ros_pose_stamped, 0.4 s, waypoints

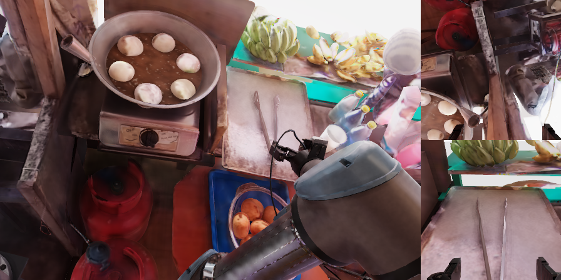R 553 -366 127, 77 18 -62, 21 -98 -2, 86. L 372 369 439, 48 0 -88, 0 100 0, 88. Camera -15 -12 912, 53 -12 -84, 19 -95 26
right_pose: {position: {x: 0.5529, y: -0.3658, z: 0.1267}, orientation: {x: -0.895, y: -0.089, z: -0.434, w: 0.056}}
right_gripper: {position: 0.0864}
left_pose: {position: {x: 0.3720, y: 0.3687, z: 0.4390}, orientation: {x: 0.002, y: 0.969, z: 0.001, w: 0.249}}
left_gripper: {position: 0.0875}

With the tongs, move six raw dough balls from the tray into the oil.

right_pose: {position: {x: 0.5337, y: -0.3690, z: 0.1647}, orientation: {x: -0.894, y: -0.094, z: -0.434, w: 0.055}}
right_gripper: {position: 0.0873}
left_gripper: {position: 0.0876}
